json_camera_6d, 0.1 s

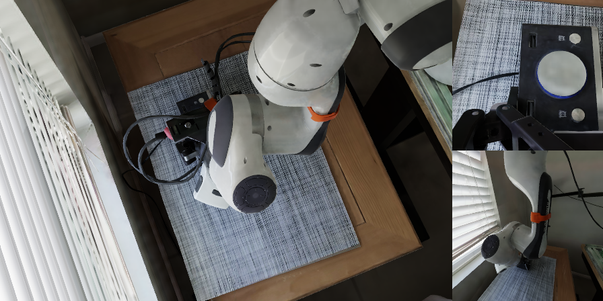R -38 -44 1370, -23 -32 92, 91 -41 9, 75. Camera 1369, 1 -24 -97
{"arm": {"position": [-0.038, -0.044, 1.370], "rotation": [-0.351, -0.853, -0.386, 0.907, -0.412, 0.086], "gripper": 0.075}}

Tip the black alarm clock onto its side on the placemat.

{"arm": {"position": [-0.035, -0.047, 1.357], "rotation": [-0.343, -0.862, -0.373, 0.911, -0.403, 0.092], "gripper": 0.034}}
